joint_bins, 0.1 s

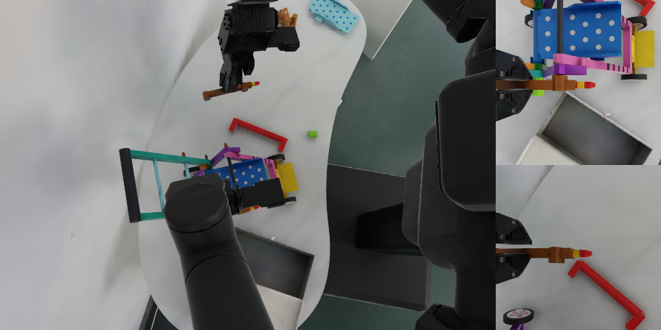R joints -79 -53 72 -93 49 -75 55, 465 -212 197, 24 8 -97, -45 89 -4, 12. L joints 41 159 33 -111 27 -7 -47, 404 110 234, 1 0 -100, -43 90 0, 12. Camera 329 160 963, 5 -23 -97, -98 -21 0

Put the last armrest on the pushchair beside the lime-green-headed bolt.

125 133 131 130 120 133 136 0 128 128 128 128 128 128 128 0
